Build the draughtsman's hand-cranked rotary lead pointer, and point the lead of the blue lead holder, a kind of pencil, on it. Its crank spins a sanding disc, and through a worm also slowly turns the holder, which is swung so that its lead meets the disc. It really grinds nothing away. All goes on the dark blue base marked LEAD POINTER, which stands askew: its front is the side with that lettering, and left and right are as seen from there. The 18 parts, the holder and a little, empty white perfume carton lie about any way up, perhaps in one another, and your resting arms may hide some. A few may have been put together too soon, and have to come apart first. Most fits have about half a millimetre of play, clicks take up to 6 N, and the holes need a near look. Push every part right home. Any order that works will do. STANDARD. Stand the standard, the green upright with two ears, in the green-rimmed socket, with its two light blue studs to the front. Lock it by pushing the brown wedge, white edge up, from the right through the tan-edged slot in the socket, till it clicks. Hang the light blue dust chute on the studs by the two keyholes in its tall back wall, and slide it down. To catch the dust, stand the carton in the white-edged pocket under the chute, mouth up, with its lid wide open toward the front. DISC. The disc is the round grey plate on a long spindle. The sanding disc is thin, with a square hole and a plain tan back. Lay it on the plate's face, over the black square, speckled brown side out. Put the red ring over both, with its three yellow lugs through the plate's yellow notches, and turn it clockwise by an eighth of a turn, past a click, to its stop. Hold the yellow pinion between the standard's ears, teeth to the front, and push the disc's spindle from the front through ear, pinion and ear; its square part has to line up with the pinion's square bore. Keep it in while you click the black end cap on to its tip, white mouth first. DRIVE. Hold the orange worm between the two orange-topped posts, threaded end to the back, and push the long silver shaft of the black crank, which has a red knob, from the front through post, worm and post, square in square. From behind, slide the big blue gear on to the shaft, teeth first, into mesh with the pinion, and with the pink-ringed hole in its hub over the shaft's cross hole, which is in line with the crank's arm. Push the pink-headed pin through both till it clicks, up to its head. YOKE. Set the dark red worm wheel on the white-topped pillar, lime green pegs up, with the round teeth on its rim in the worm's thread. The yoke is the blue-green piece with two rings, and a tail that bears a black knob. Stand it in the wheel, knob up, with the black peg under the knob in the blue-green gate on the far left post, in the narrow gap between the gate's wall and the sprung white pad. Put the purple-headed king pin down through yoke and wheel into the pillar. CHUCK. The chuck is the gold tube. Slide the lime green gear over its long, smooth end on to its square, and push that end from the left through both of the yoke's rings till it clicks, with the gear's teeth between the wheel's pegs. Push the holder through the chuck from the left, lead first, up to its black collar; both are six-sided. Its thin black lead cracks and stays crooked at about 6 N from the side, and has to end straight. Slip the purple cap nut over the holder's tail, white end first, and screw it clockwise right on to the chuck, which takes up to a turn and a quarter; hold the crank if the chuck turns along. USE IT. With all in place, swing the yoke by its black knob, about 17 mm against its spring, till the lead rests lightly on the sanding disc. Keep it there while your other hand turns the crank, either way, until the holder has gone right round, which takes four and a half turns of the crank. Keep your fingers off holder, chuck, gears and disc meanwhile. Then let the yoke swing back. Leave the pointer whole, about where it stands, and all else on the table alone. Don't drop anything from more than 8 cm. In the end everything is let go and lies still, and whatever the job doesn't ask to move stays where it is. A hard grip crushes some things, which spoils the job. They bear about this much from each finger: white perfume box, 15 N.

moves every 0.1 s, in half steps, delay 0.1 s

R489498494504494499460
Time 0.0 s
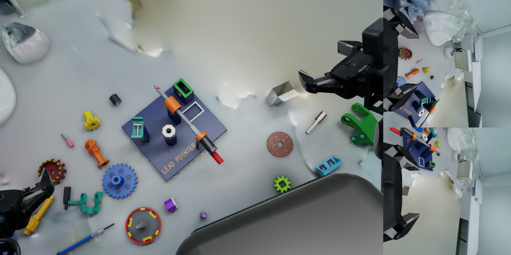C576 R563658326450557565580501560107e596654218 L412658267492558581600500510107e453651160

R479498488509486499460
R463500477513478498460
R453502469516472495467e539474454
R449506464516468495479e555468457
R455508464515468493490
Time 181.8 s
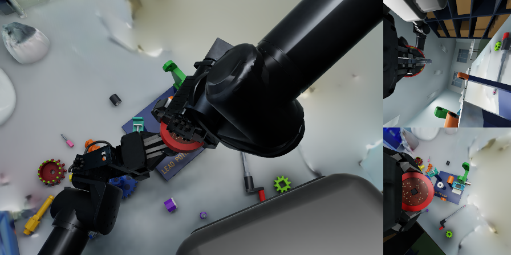C576 R493657284489599499585509448096e566563304 L494661282593473527477516596011e426646190

R499502497492534493490
R501504498492532493490
R501504498494526494490
R501504498495520496490
R501502498495516496490
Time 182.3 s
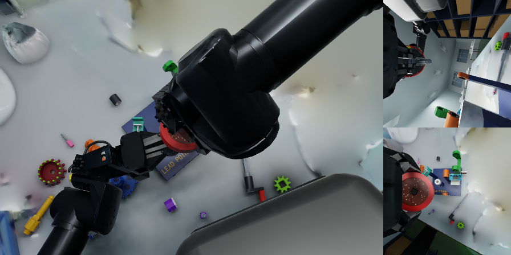C576 R493657284494600496568500426096e562570305 L494661282593473527477516596011e426646190

R501502498495514496490e490496499
R501502498499508497490e492490497
hold
hold
hold
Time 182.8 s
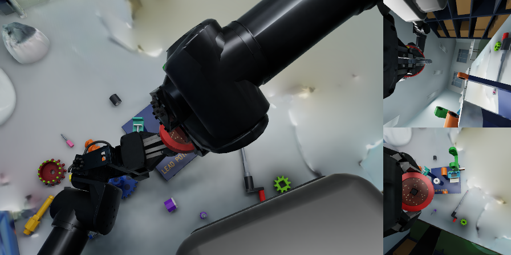C576 R493657283496600494562498421096e560570305 L494662282593473526477516596012e426645190

hold
L500500500500500500514
L500500500500500500513
L500502500500500500510
L501508498
L484514492
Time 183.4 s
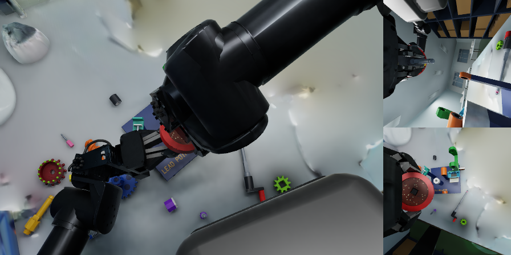C576 R493657283496600494562498421096e560570305 L494660282592472526477515596023e426645191

L468516489
L475514494
L479512495
L476510490
L473512491
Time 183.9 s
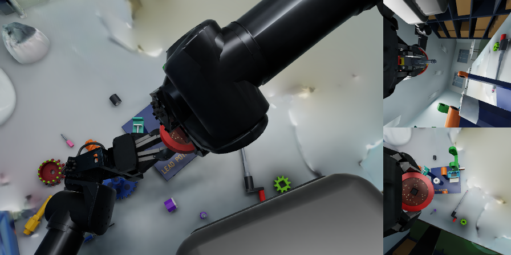C576 R493657283496600494562498421096e560570305 L488662281592472526477516596023e425645190

L483510494
L487508495
L485508495
L485510495
L487508495
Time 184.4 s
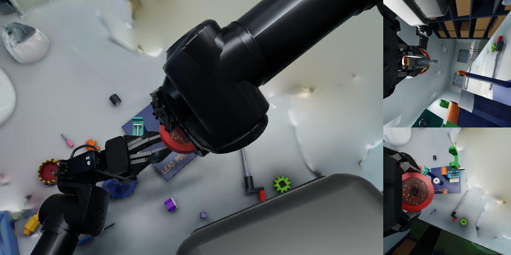C576 R493657283496600494562498421096e560570305 L485663280592473526477516596023e424644189

L487508495
L487508495
L489508496
L493506496
L495504496
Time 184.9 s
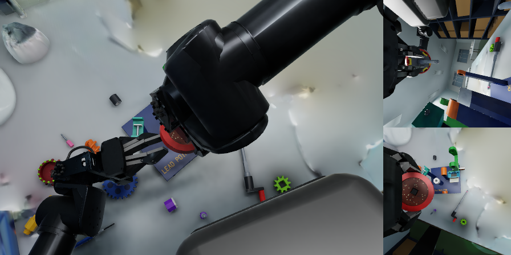C576 R493657283496600494562498421096e560570305 L483664279592473526477516596023e423644189

L497504497
L497504497
L499504497
L499504497
L498504499
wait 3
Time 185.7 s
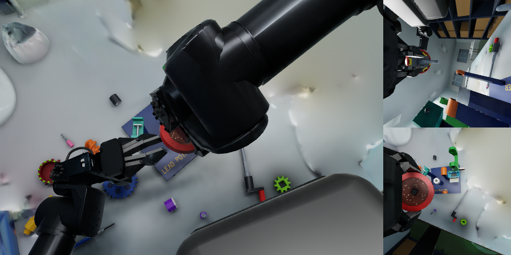C576 R493657283496600494562498421096e560570305 L482665279593473527477516596023e423643188

hold
L497496501492498504500
L496494505487496508500
L496488507479494512500
L497484509473492516500
L496480505473492518500
L496478507473492518500
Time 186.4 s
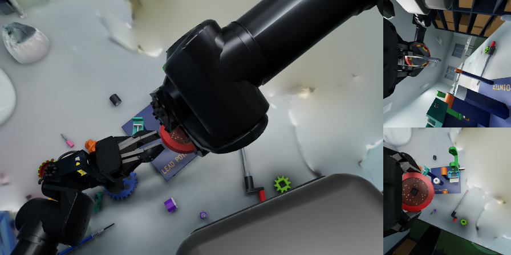C576 R493657283496600494562498421096e560570305 L480663281592489537468531590023e415636185

L494480506473492518500
L491482508473492518500
L487488506473492518500
L485490507473492518500
L481496506473492518500
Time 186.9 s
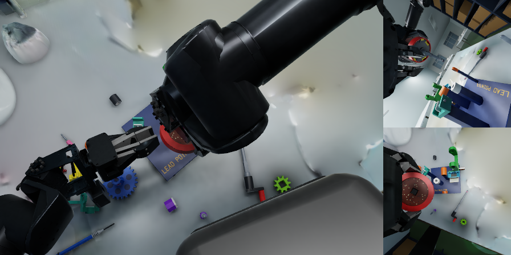C576 R493657283496600494562498421096e560570305 L477662283588518545453549573023e405623182

L479500506473492518500
L475504504473490518500
L471506505473490518500
L469512504473492518500
L467514504473492518500
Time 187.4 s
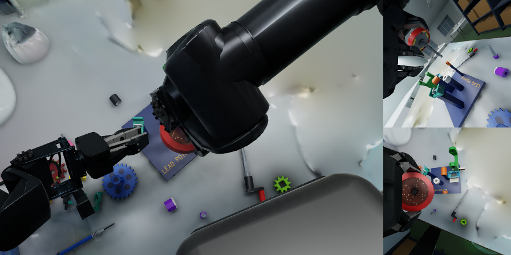C576 R493657283496600494562498421096e560570305 L470665283579544543439558553023e401616185

L463516504473490518500
L462518506473490518500
L460522505473490518500
L461526504473490518500
L459532503473490518500
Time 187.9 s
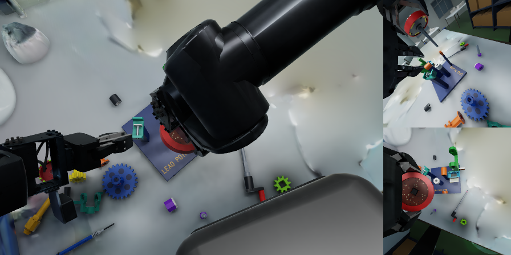C576 R493657283496600494562498421096e560570305 L461671283567565536426559533023e400615191

L457534502471492516500
L454538499471492516500
L449540500471490518500
L450544498471490518500
L450546498473490516500
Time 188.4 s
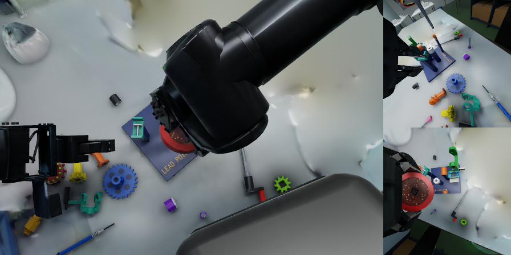C576 R493657283496600494562498421096e560570305 L447683282551584520414550508023e401616202

L469528498482494509500
L470530496484496509500e500486530
L458542494478494514500e504484539
L460540495481494513500
L461538495482494511500
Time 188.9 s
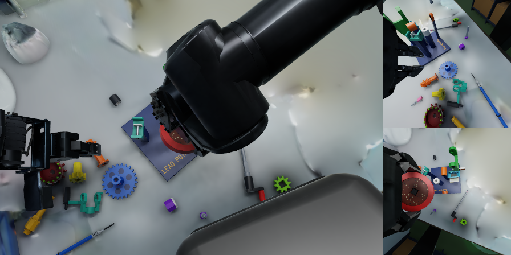C576 R493657283496600494562498421096e560570305 L436692280541591507409542494023e403615212

L455546491479494512500
L458544492479494512500
L460544493479494512500e515486549
L456546493481494513500e517482555
L452542492481496513500
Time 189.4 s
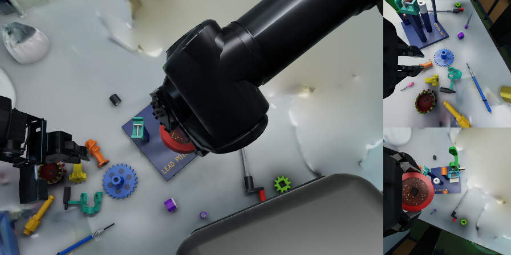C576 R493657283496600494562498421096e560570305 L426703277533594494407531483023e407615221

L472526497489496509500
L482520498492498506500
L478522497490498505500
L482520496490498505500
L485516499492498506500e516488533
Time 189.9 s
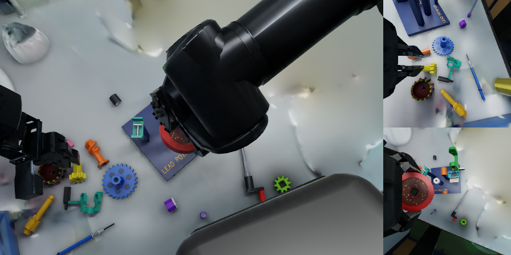C576 R493657283496600494562498421096e560570305 L418710276527595484405523477023e412614230

L488514498492498504500e514486528
L482510496494500506500
L488508498496500505500
L492508499
L496508501497500503500
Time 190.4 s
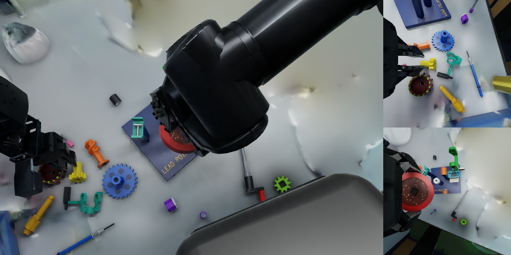C576 R493657283496600494562498421096e560570305 L415713275524595480405519474023e415613236

L494508500
L496506501496500501500
L496504501e511492517
hold
L492498497
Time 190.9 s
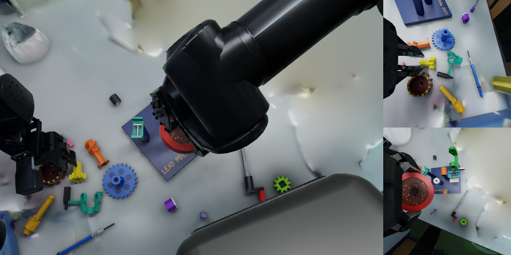C576 R493657283496600494562498421096e560570305 L415715275524595478405518473023e418613239

L498498499
hold
hold
hold
hold
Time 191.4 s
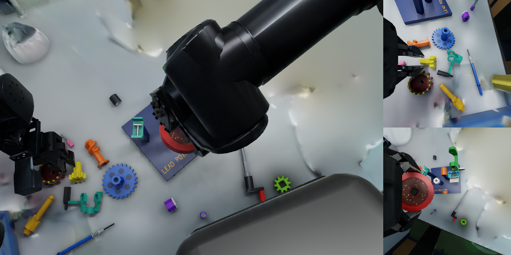C576 R493657283496600494562498421096e560570305 L414715275523595478405517473023e418612239

hold
hold
L502506501
L503510499
L503512497
L502512494
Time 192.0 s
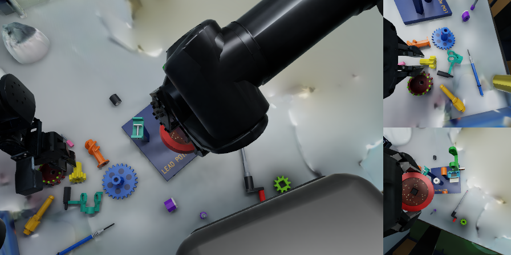C576 R493657283496600494562498421096e560570305 L414716275523595478405517474023e419613240

L503512497
L505512498
L505512498497500501500
L504512495
L506512496
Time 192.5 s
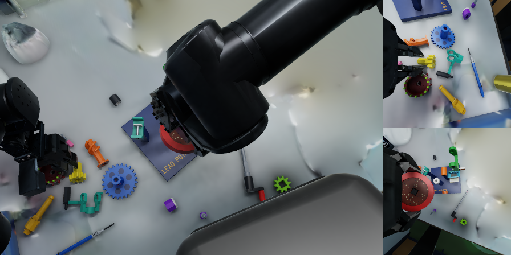C576 R493657283496600494562498421096e560570305 L415718274523595477405517474023e420614240

L502512494
L503512497
L503512497
L503512497e502496505
L503512497e502496505
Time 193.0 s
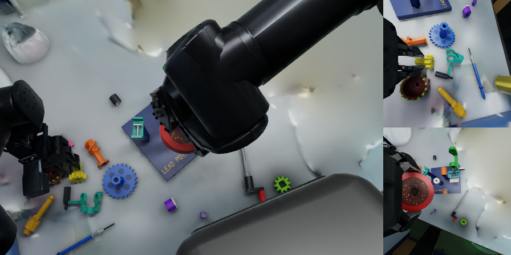C576 R493657283496600494562498421096e560570305 L416721274524594477405517473023e421615240

L491510495
L499510497
L503512497
L504514495
L500512494
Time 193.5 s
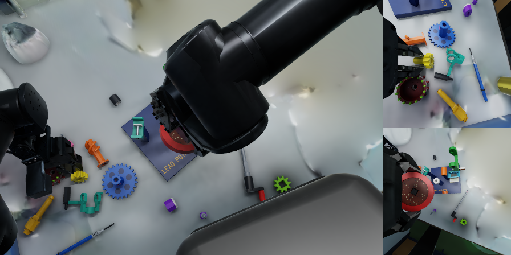C576 R493657283496600494562498421096e560570305 L417723274524594477405517473024e423616241

L500500500500500500500
L500500500
hold
hold
hold
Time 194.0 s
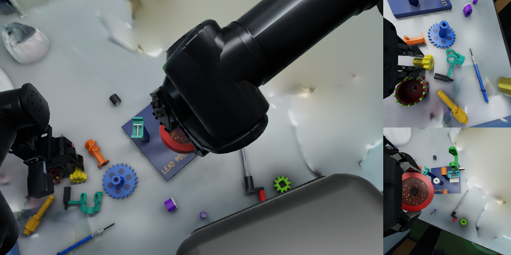C576 R493657283496600494562498421096e560570305 L417723273523595477405517474024e423616241

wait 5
L501502498
L501504496
L501506496
L501506496
L501504498
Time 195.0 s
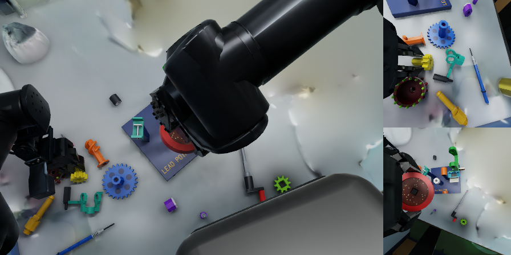C576 R493657283496600494562498421096e560570305 L418724273524594477405517473024e423616241

hold
hold
hold
L500500500500500500476
L500500500500500500476
L500500500500500500479
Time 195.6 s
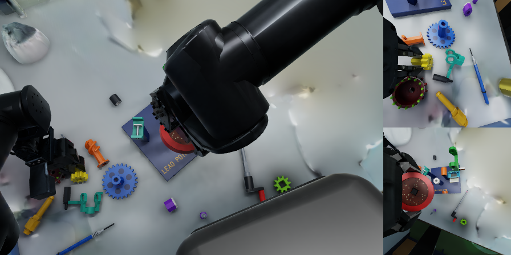C576 R493657283496600494562498421096e561571305 L418724273524594477405517473022e422616241

L500500500500500500479
L500500500500500500479
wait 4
R502504501500506506490 L502476501
R505508504501510511490 L502454501
R511512504499514515490 L513438517506496494490
R512514502501516517490e544516507 L526436528510492489490
R515516501501516517490e545510505 L530436529511492487490
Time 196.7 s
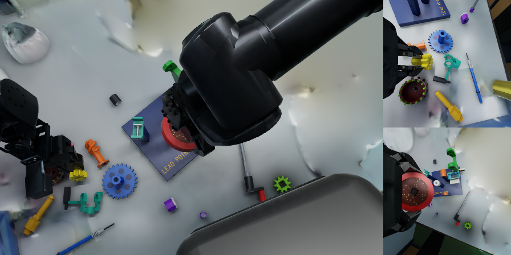C576 R494658284486599496555504417096e566574306 L420716274526594479406520472022e416612236

R509508503501510509490 L517460518506496494490
R509508503499510508490 L523464520509496492490
R508512503499514515490 L537454527511492487490
R512514502499516516490 L538446532513490487490e472472476
R510510497499510510490 L522464522509494492490e483476488
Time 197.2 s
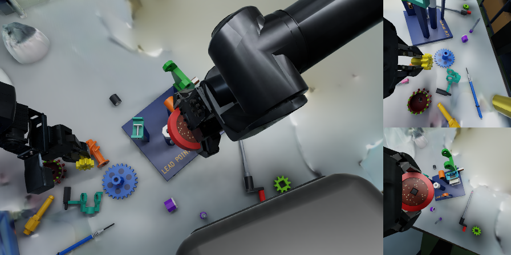C576 R496661286474596500544512411096e576578307 L428704281537592490411532467022e409608231

R510510497499510510490 L518468517508496494490
R506510500501514515490 L533458526510492489490
R512516502499518516490 L541448535513490486490
R509512499499510510490 L526466524510494491490
R509510499499510510490e529512495 L526470522510494491490
